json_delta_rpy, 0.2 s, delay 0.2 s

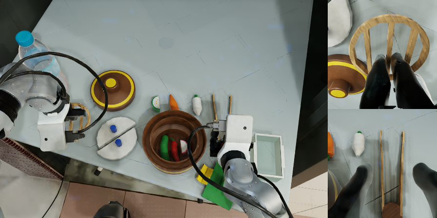R 353 -146 60, 85 5 -52, 6 -100 0, 43. L 337 213 68, 14 2 -99, -18 98 -1, 4. Camera 88 -32 681, 43 5 -90, 11 -99 0

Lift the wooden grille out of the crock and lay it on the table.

{"left": {"position": {"x": 0.3, "y": 2.3, "z": -11.9}, "rotation": {"roll": -0.1, "pitch": -0.2, "yaw": 0.5}, "grip": 0.00}}
